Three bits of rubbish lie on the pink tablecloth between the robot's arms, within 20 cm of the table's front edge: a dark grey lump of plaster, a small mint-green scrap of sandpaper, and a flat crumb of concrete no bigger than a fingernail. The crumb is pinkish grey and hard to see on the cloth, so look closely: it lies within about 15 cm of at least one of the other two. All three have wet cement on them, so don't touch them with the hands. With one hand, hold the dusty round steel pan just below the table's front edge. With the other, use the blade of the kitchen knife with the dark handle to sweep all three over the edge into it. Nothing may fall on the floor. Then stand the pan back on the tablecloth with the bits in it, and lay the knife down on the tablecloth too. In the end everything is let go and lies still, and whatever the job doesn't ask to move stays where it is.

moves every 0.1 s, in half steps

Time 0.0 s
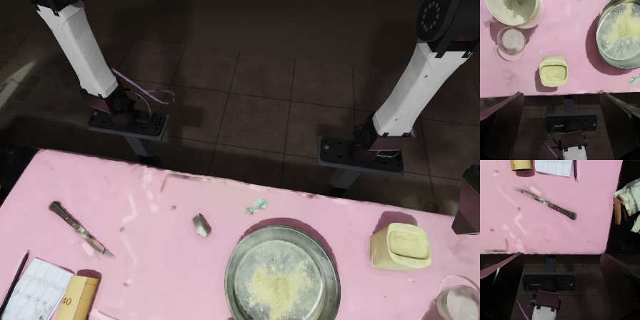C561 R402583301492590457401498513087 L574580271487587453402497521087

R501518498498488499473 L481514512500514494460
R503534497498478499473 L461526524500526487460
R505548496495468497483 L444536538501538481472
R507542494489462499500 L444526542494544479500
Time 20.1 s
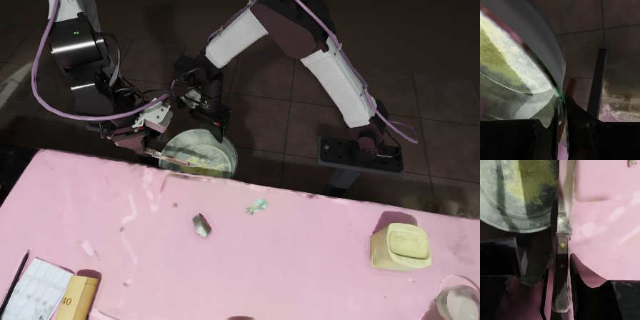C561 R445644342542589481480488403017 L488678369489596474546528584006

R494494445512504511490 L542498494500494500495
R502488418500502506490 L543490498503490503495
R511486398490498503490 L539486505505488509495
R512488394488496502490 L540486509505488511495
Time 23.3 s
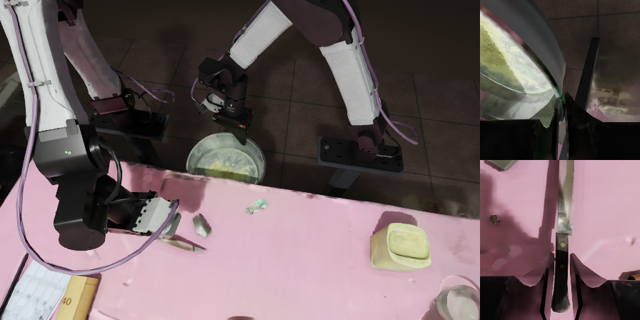C561 R452648294537592484480491402017 L504676367491596474537528588006

hold
hold
hold
R500498506501502496490
R500494508500500492490
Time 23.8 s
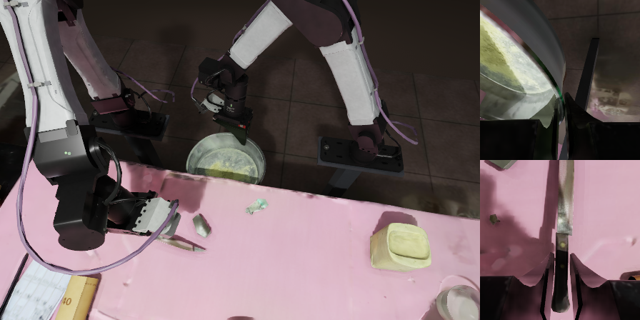C561 R452649294537592484480492402017 L504676367491596474537528588006

R502502514498500492490
R508508514496500495490
R513506517494498495490
R514500519493500498490
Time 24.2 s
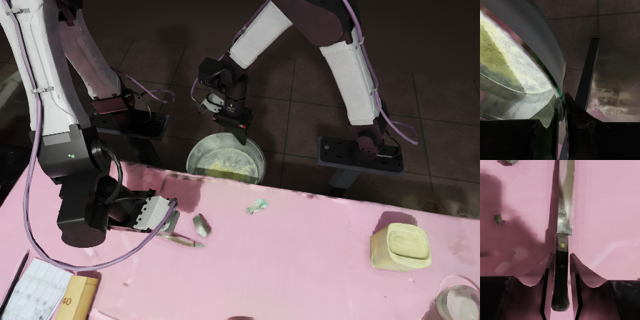C561 R451652297539591485479493402017 L504676367491596474537528588006

R517496537
R522492554
R525490561
R522488558496504501490
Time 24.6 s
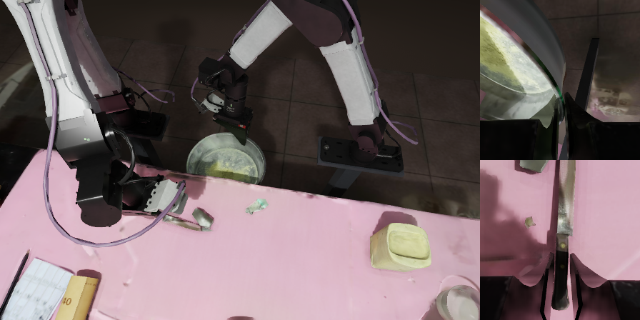C561 R455654306541590487482494402017 L504676367491596474537528588006

R520488554494506502490
R519488555494508502490
R519488555494508502490
R518488553494510502490
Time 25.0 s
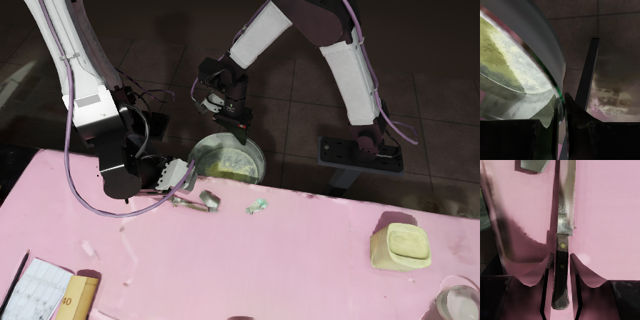C561 R458654317541590487483494402017 L504676367491596474537528588006

R518488553494510502490
R518488553494510502490
R518488553494510502490
R517490551494512502490
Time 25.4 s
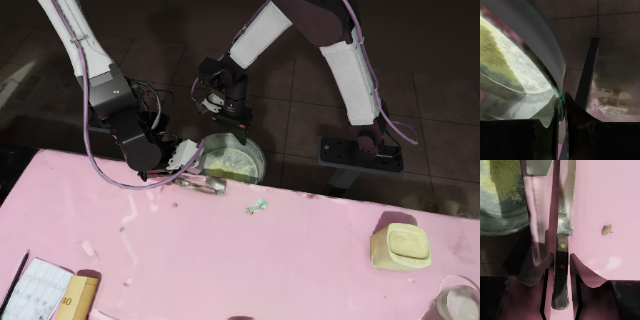C561 R462654327541590487485493401017 L504676367491596474537528588006

R516492554496512501490
R514494554496514501490
R512494547496514501490
R508494541496514501490
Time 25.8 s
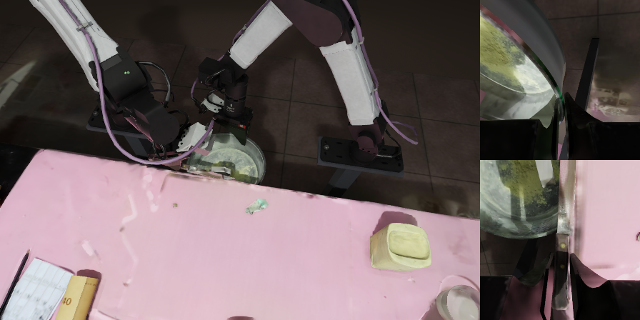C561 R465654337541590487486493401017 L504676367491596474537528588006

R505484530496516501490
R501476523496516501490
R492448509497514503490
R482424497497514505490
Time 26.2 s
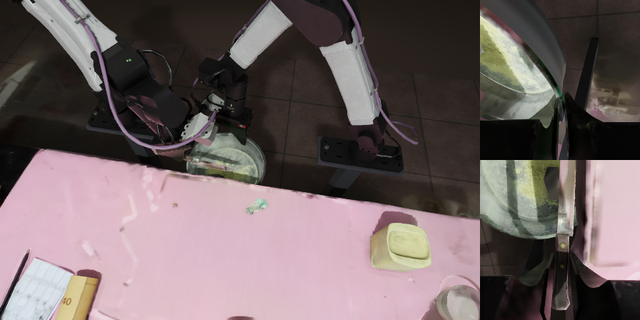C561 R467651341542590487484493402017 L504676367491596474537527589006

R484428490497512503490
R465442473497508503490 L485500500498502501494
R437466463499508504490 L470500503498506501494
R426472455500504506490 L457500504498508501494
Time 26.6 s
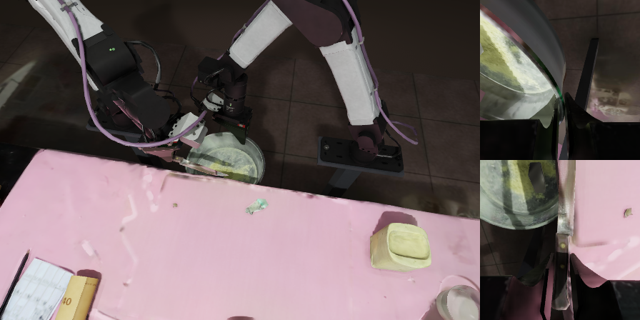C561 R461645336539590483475492403017 L502676368490596475538527588006

R434470455496494501490 L443502505498510501494
R441470455496486499490 L440512503497510497494
R441474455498484499490 L446520495494510493494
R443478455498482499490 L455520490493510492494
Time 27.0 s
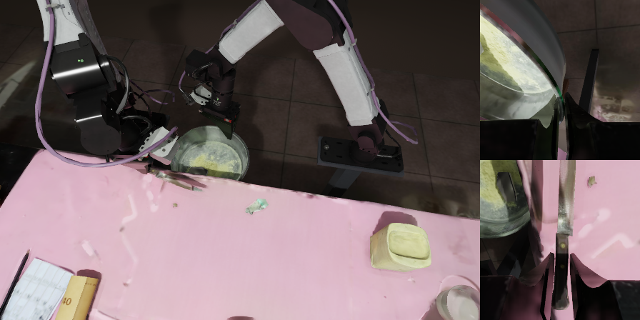C561 R449643326538590481472492404017 L492674371486596477541527587006

R442478453498482499490 L462518491493510492494
R444478452498482499490 L466518491494508493494
R446482453498484499490 L476518490494506493494
R454486459498484499490 L488520487494504495494
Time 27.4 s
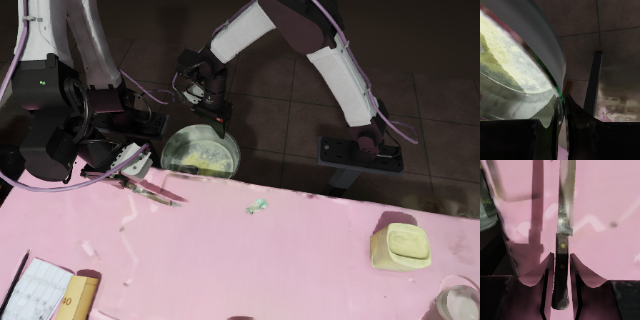C561 R438643317538590481473491404017 L488674372486596477544527585006

R463488467498484499490 L496520487494502493494
R472488475498486499490 L496520487494500495494
R483486484499490498490 L496520487496500495494
R494494493499492498490 L492520488
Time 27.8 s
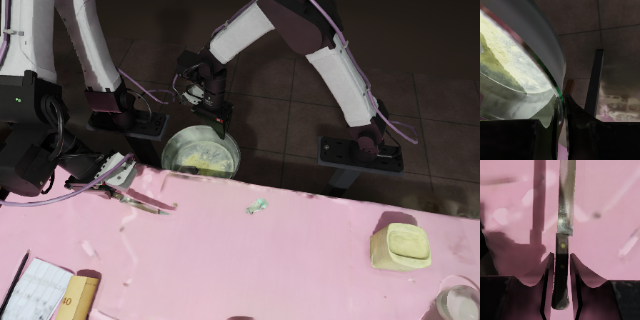C561 R432644312539590481477490403017 L488675371488596476545527585006

R502500499501494498490 L493516490
R502506501 L494510495
R502510501 L496502499
R502512501 L497498503
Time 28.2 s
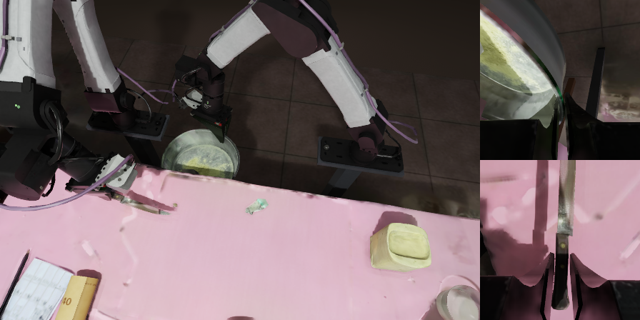C561 R432646313539590483479491403017 L488677370489596475546527585006

R502514501 L497498503
R502514499
R501510498
R501504498
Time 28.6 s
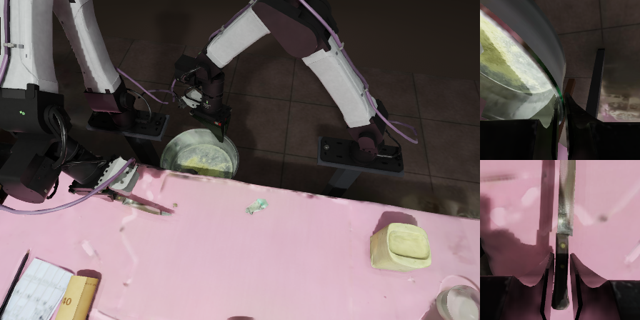C561 R432648313540590484479492403017 L487677370489596475546527585006

hold
R504498499
R504498501
R502498501
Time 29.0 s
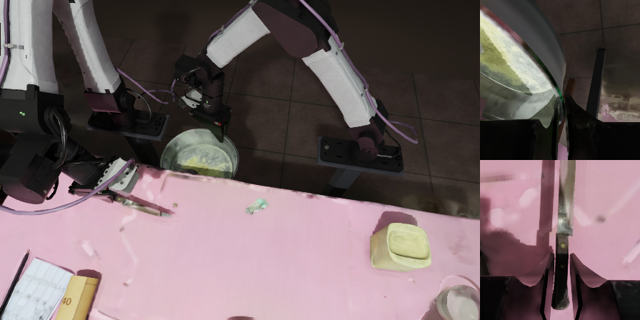C561 R432648312540590483479491403017 L487677370488596475546527585006

R503498503
hold
hold
R502514506503500510490
R502528508503502518490
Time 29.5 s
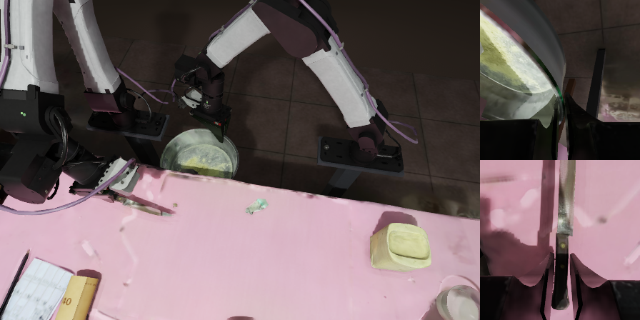C561 R432648312540590483479491403017 L487677370488596475546527585006

R502538512504502522490
R498538513504506522490
R491530513502508520490
R492524515501508516490
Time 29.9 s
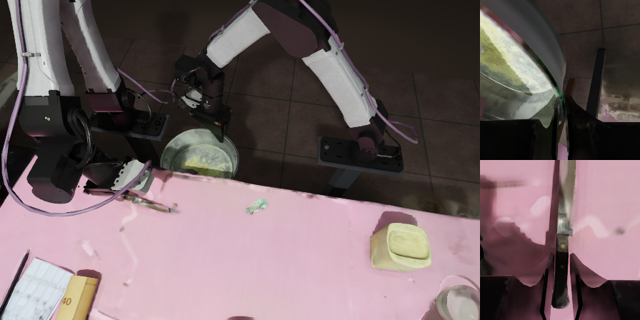C561 R435654316535593486482492402017 L487677370488596475546527585006

R496516537501508516490
R500508556501508516490
R504504568501508516490
R505504574505508515490
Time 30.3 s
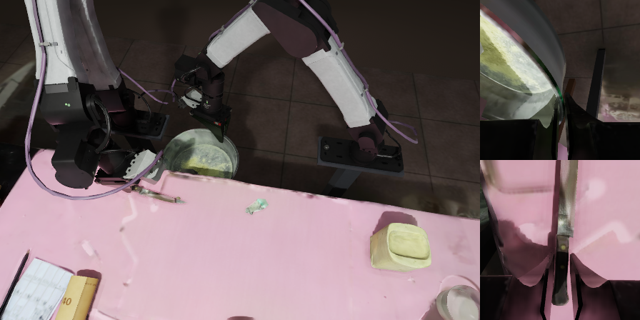C561 R438656323532593484483489402017 L487677370488596475546527585006

R504506576507510515490
R502506583508512514490
R501506585508512514490
R499506586511514516490
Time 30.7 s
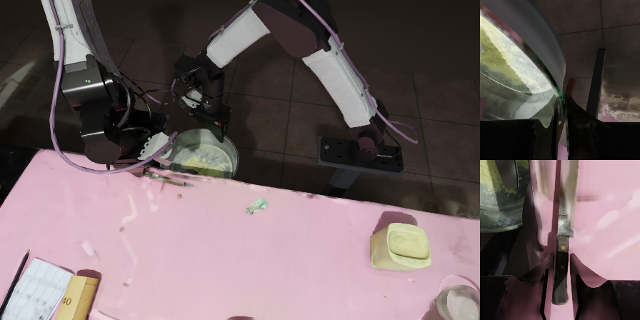C561 R443656333531594484485488402017 L487677370488596475546527585006

R494506577511514516490
R489506568511516516490
R483496555508518514490
R482486545507518515490
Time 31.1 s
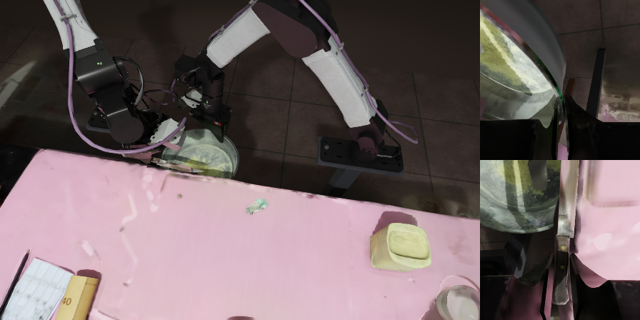C561 R445656343530594486485490402017 L487677370488596475546527585006

R483458526506516513490
R488432508503514511490
R490430495501512510490
R510446472498508509490 L520500496500496500494
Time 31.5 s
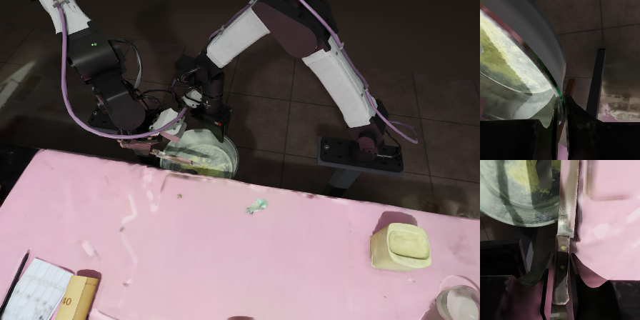C561 R447648343530595486482491402017 L487677370488596475546527585006

R524470461502504512490 L538500493500492500494
R538478445502502512490 L553500490500490500494
R552476428494502508490 L564494491501486502494
R563472410486502502490 L556478500503484510494
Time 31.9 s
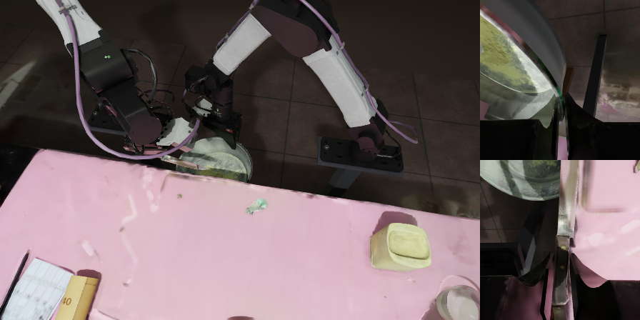C561 R451647339523597496485499401017 L498681366497596471544527586006

R571470403482502497490 L548468507507484515494
R552476424483502499490 L522466512508486519494
R553480426485502498490 L528472508507486517494
R555478425485500500490 L537478506506484513494
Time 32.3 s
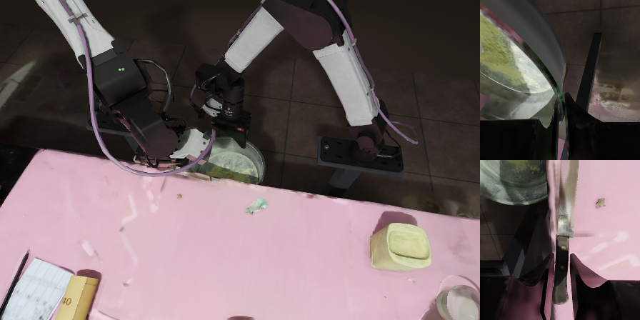C561 R460645330523597495487498401017 L504679366495596472538528588006

R565478411488500502490 L556480500505484509494
R552480428485500500490 L544480501505486509494
R552480430485500500490 L545482503505486509494
R552480430488498502490 L547482503505484511494
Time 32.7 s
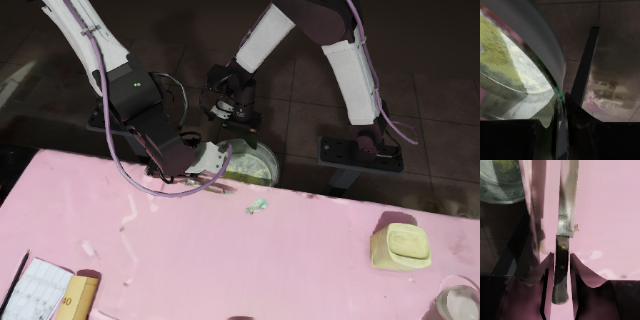C561 R468644321524597494488497401017 L513678365496596471532529590006

R565480416489498503490 L559482501505484509494
R547484434490498503490 L546484501504486507494
R544488439490498503490 L540486501504488505494
R541490442491496505490 L536488502506488507494
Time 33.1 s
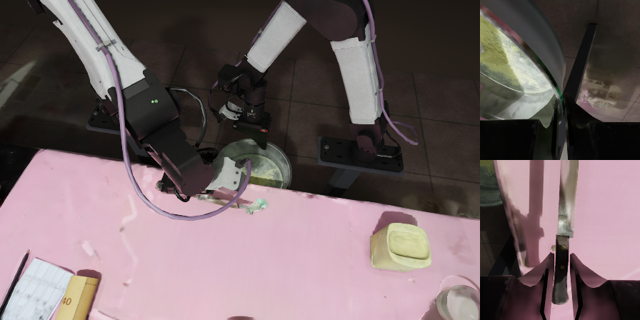C561 R475643313525597494488496401017 L519678364496595470527530592006

R546492436491496505490 L540486501506490505494
R540492444491496505490 L540486501505490503494
R526492461492496507490 L530488503505492503494
R513502473492496507490 L522490504505494503494
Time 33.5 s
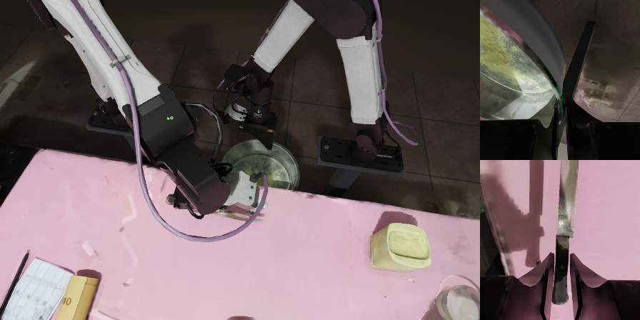C561 R482643305526596493490495401017 L523678364496595470523530593006

R505512482493498506490 L518488503505496503494
R502518485493498506490 L514488504
R502522485493500506490 L516488504
R501522483493500506490 L515488502
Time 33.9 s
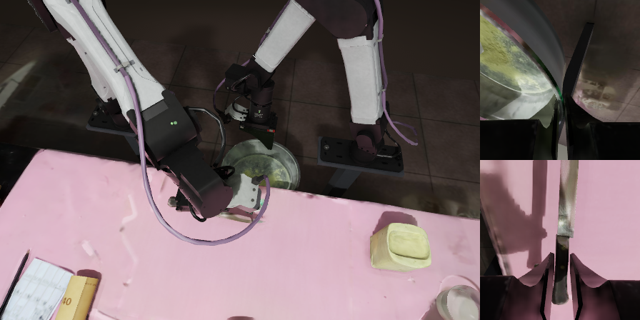C561 R482645305525596493491495401017 L523677364495595471521530593006

R500524485493500506490 L515488502
R498526486493500506490 L513490502
R498524486493500506490 L511496503
R498518486493500506490 L511500501
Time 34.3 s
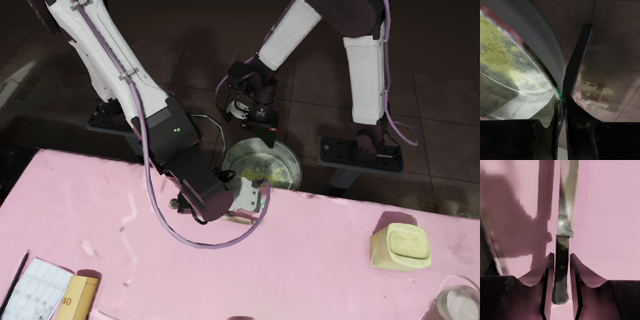C561 R482648305525597493491496401017 L524676364494596472521529593006

R498512486491500505490 L510502499
R498508486491500505490 L506500500
R496506487493500506490
R498502486493500506490
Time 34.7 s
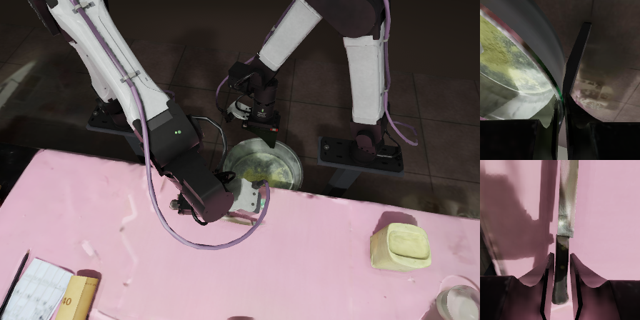C561 R482649305525597493491496401017 L525676364495596472521528594006

R498502486493500506490
R500502487493500504490
R503500489494500502490
R503498491
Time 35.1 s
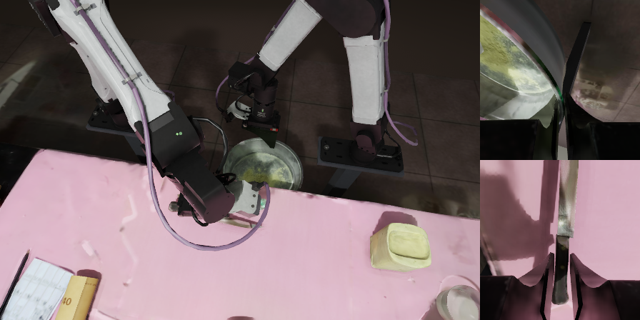C561 R482649303523597491491493401017 L525676364495596472521528594006

R503498495
R503498497
R504498499
R504498499
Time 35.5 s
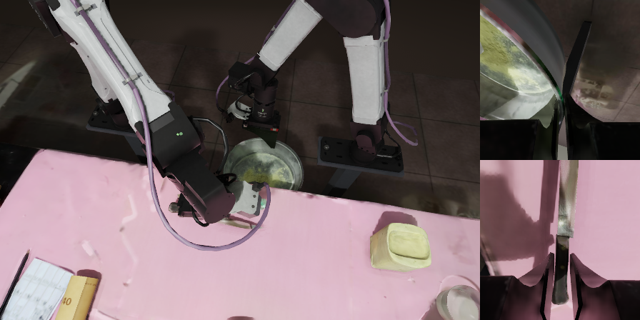C561 R482650303523597491491493401017 L525676364495596472521528594006

R504496499
R502498499
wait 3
R502508506501500502490
R501520510
R503532516501500504490
R499542523502502508490
R493544533503502510490
